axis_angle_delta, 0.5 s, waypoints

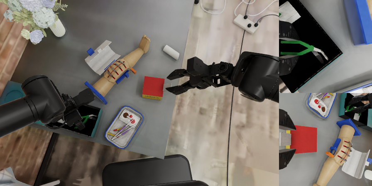R 454 -125 125, 16 62 -77, 97 -24 0, 44. L 353 292 24, -5 8 -100, -89 -46 1, 33. Camera 190 35 901, 29 -3 -96, -11 -99 0

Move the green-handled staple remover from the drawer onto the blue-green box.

right position: 0.0 0.0 0.0; rotation: 0.21 0.88 -0.43 0.1; gripper: 4.4
left position: 0.6 1.7 8.7; rotation: -0.15 -0.85 0.50 0.2; gripper: 2.9
